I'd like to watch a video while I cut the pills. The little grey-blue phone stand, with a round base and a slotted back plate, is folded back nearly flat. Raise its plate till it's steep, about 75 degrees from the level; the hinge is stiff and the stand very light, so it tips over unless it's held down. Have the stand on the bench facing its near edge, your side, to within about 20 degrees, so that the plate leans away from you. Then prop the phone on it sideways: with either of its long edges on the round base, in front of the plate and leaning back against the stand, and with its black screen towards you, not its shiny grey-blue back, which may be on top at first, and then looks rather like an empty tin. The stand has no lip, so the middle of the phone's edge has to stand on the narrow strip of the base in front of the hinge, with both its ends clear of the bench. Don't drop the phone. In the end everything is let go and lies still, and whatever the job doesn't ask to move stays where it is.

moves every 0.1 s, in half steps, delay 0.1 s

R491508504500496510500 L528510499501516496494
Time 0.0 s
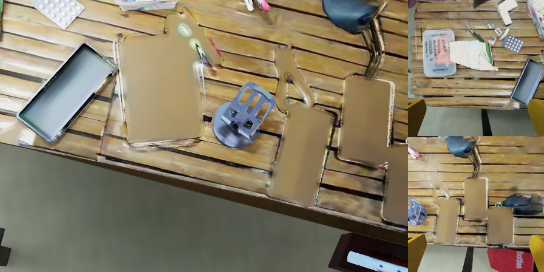C572 R599633305509588547599499484094 L423633335507587549599500486094

R481516508499490518500 L557520497502530491494
R470524512499484527492 L578524495506544487491
R466528515500482531492 L590518491509550484494
R462528515502482534492 L595514488511552482491
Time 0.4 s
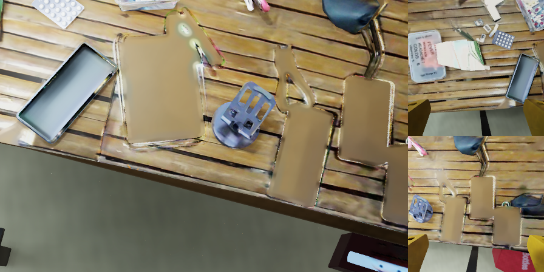C572 R596637307499589546599508488087 L431639335518587546596496471083

R460526514502482534500 L597516487511554482494
R460524516504480534494 L597520487508554480491
R461522520505480536500 L595522486508554480494
R463524519507480535494 L595522486508554480491
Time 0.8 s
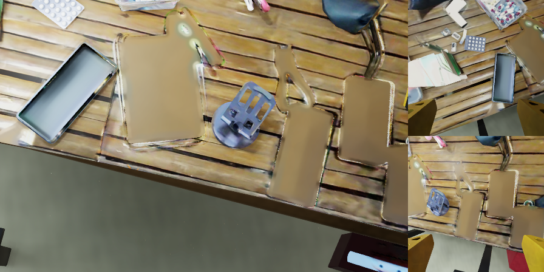C572 R591643307481588543597524495079 L445644335536584541584490447072

R463524521507480535500 L597522484508556480494
R471512518507486525500 L568510485507540484500
R471512518509486525500 L569514487505540485494
R471516518509486527500 L576522492507544482494
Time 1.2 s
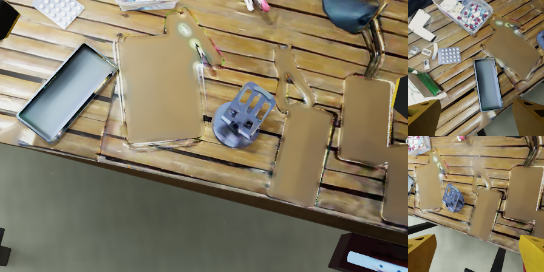C572 R587647309466585541593537501075 L456648334549580535571487430063

R476514515506488523500 L563520490503536485500
R476516515507488525492 L564526486501538485493
R473518517507486527492 L573524488505544483493
R478514514508488523500 L563520488503536485500
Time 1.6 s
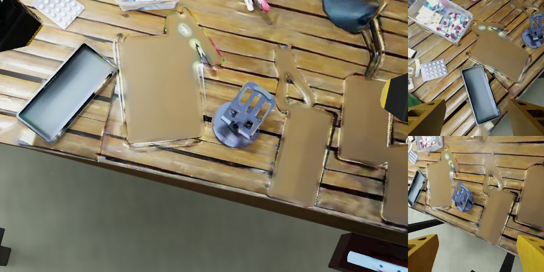C572 R583652310455581538588547506068 L466653334559576527556485418054

R477518517509488525495 L564526486501540485494
R475520517509486527495 L573526488503544483494
R478514514506488523500 L561522488503536485500
R477518517507488525500 L564530484501538485494
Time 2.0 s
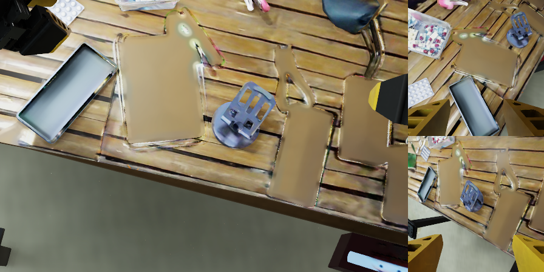C572 R580657311444575534582556510063 L476659334566573515540483410048

R475520517510488529500 L570528484505542483494
R476516515509490525500 L562522486503538485500
R476518515509488527492 L562530482501540485494
R475520517509488527492 L570530484503542481494
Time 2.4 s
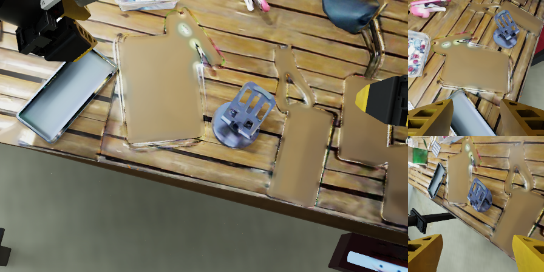C572 R577661312435569531575565514059 L484664333571570505524483404039

R477516517509490525500 L561524486503536483500
R475520517509490525500 L562526484503538483493
R473522517512488528500 L568524485504542481493
R476518515509490525500 L561518488505538483500
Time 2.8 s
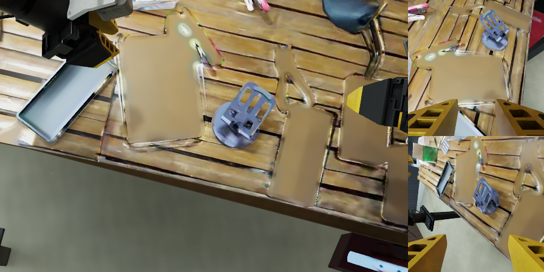C572 R575666313426562528567573516056 L493672331574567491505481402030

R475522517509488527492 L566516493506540480494
R471522520511488526492 L575506500512542475494
R475520517511490524500 L569500499510538476500
R472524515511490526500 L568510495508538476494
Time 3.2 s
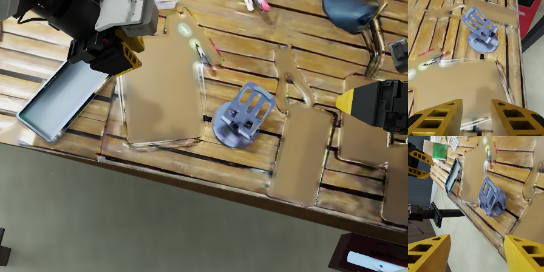C572 R572673315418553523557580518048 L502680330574564478487481403025

R473526517512488528500 L573514496509542474494
R475522517511490524500 L564508496508536476500
R475526517511490524492 L566516492508538476493
R473526517511490526492 L570516495508540476494
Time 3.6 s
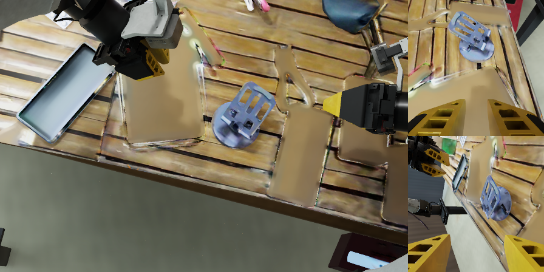C572 R569678316412544519548585522044 L510686330572560466470484406015

R477522517511492524500 L566512495506536477500
R477524517511492524495 L566520493506538477500
R479520520513492524495 L564518496505536475500
R480522522513492524500 L565518498507536474500
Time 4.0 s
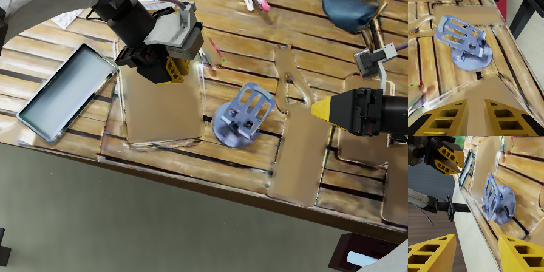C572 R565685315407533512535591522036 L520692330568557454453486413013

R489510527517496515500 L546506495506526477500
R491502528521498512500 L540500496506522477488
R493500528516500511500 L538496499504520479488
R493506526514500511500 L541500500504520481500
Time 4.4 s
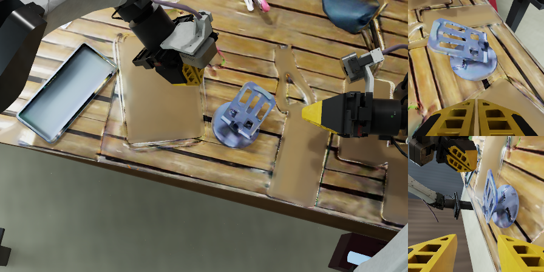C572 R563689316404526510528593525036 L525696329565555447442490419000

R492506524512500510500 L538504497503518483500
R494502523512500510500 L532502496503514483500
R494502523512500508500 L530498496501512484500
R496504523512500508500 L528496497499512484500
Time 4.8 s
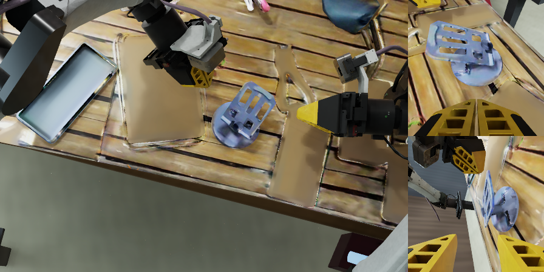C572 R562691317403522508523594526036 L528699329562554444437493423000

R496502521509500506500 L530498496499512484500
R496502521509502506500 L528500497499512484500
R496500521509502504500 L524496497499508486500
R498496521509504504500 L520490498499506486500
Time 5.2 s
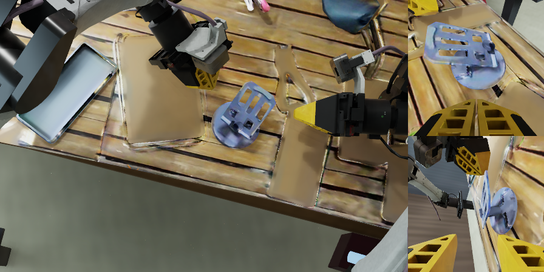C572 R561692317402520507521594527036 L530701329560553441433494426000

R499494518507504505500 L516486497498504488500
R499494518507504503500 L516486497498502488500
R499496518507504503500 L516490497498502490500
R499496518507502503500 L513490495496502491500
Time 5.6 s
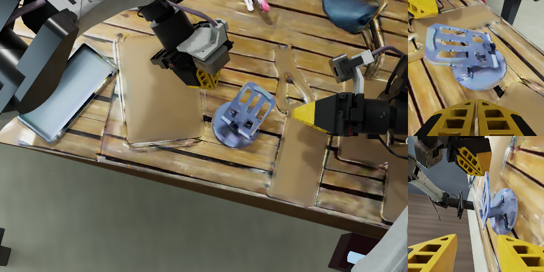C572 R561692317402519508521594527036 L531700329561553440432495427000

R501496514507502503500 L511492496497502493500
R500498508 L510494498499500494500
R499498504 L506496501
hold
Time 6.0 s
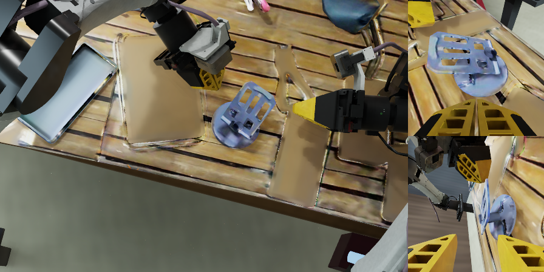C572 R561692319402518509520593530036 L532699328562550440432497427000

hold
hold
hold
hold
R489506504 L515516495500502500500
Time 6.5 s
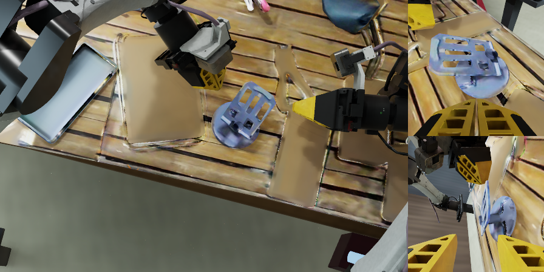C572 R561691319402518509520593530036 L532699328562550440432497427000

R476512511500498498500 L530532488500506500500
R478510510 L528532488
R477506506494500501500 L528532485
R477506508 L526524489
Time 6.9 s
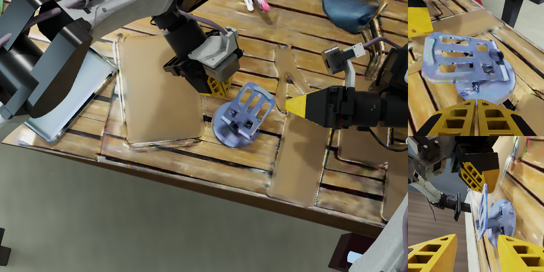C572 R557693321402519507520592533036 L537704326560550438429497429000

R473506507 L523518492
R469504500492502502500 L516522487
R471500495490504502500 L506528491495500505500
R475494495490504502500 L497534493493500507500
